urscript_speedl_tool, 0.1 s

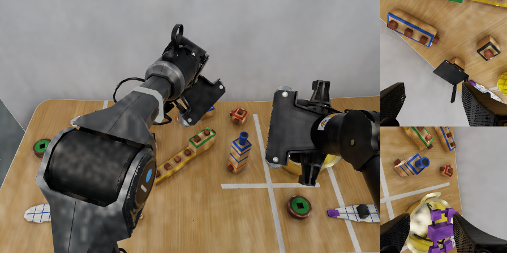R 192 438 320, -8 79 61, 14 -60 79, 50. L -41 505 474, -16 89 44, -66 23 -71, 65. Camera 661, 0 80 60, 100 0 0

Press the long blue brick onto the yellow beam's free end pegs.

speedl(in_tool([0.003, 0.004, 0.000, -0.01, 0.02, 0.02]), a=5) # right
rq_move(125) # right
speedl(in_tool([0.101, -0.170, 0.128, -0.05, -0.07, 0.88]), a=5) # left
rq_move(88) # left
